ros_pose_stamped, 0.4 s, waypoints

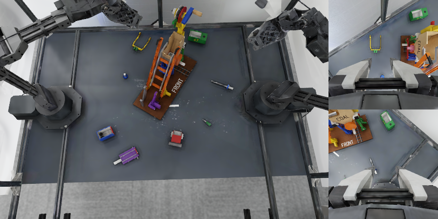R 154 -332 299, 38 33 -86, 66 -75 0, 45. L 262 120 271, 40 -26 -88, -52 -85 1, 41. Camera -319 -13 968, 30 1 -95, -2 -100 -1
right_pose: {position: {x: 0.1538, y: -0.3324, z: 0.2987}, orientation: {x: -0.904, y: -0.339, z: -0.244, w: 0.089}}
right_gripper: {position: 0.0452}
left_pose: {position: {x: 0.2616, y: 0.1199, z: 0.2713}, orientation: {x: 0.933, y: -0.262, z: 0.237, w: 0.074}}
left_gripper: {position: 0.0409}

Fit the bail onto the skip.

right_pose: {position: {x: 0.1538, y: -0.3324, z: 0.2988}, orientation: {x: -0.904, y: -0.339, z: -0.244, w: 0.090}}
right_gripper: {position: 0.0460}
left_pose: {position: {x: 0.2862, y: 0.1363, z: 0.1592}, orientation: {x: 0.926, y: -0.263, z: 0.265, w: 0.055}}
left_gripper: {position: 0.0403}
